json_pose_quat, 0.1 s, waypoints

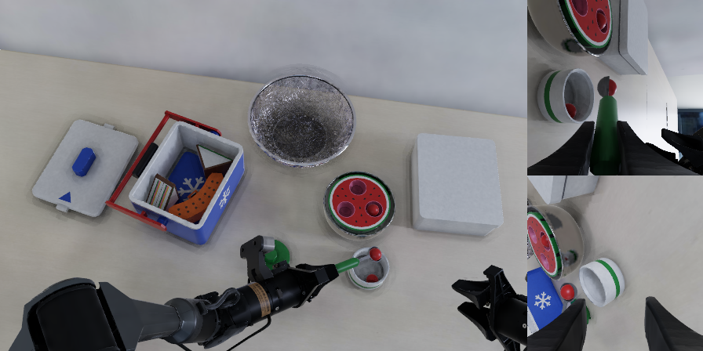R 277 -291 112, 46 57 -68, -56 -41 -72, 40. L 278 -63 121, 56 -74 -37, 2 -44 90, 16. Camera 8 -3 963, 45 7 -89, 16 -99 0
{"right": {"position": [0.277, -0.291, 0.112], "rotation": [0.386, -0.834, 0.380, -0.101], "gripper": 0.040}, "left": {"position": [0.278, -0.063, 0.121], "rotation": [0.503, 0.813, 0.164, 0.244], "gripper": 0.016}}

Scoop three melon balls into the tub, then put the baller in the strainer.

{"right": {"position": [0.277, -0.291, 0.113], "rotation": [0.388, -0.832, 0.383, -0.100]}, "left": {"position": [0.273, -0.063, 0.112], "rotation": [0.500, 0.815, 0.153, 0.249], "gripper": 0.001}}
